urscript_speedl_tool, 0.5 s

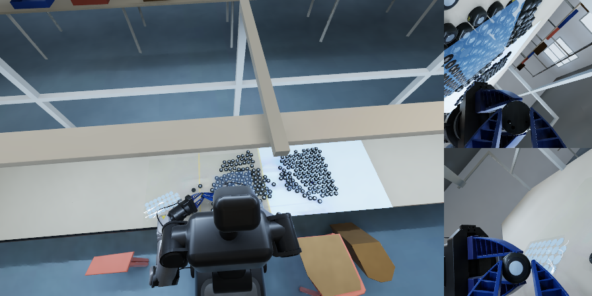R -125 1288 375, -97 -10 20, 6 75 66, 28. L -144 1283 371, 70 27 66, -37 -66 66, 25. Camera 1420, -1 87 49, 100 1 0

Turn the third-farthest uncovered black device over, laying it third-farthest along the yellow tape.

speedl(in_tool([0.013, 0.037, 0.000, -0.10, -0.27, -0.10]), a=5) # right
rq_move(164) # right
speedl(in_tool([0.040, -0.005, -0.013, 0.14, 0.06, 0.34]), a=5) # left
rq_move(211) # left
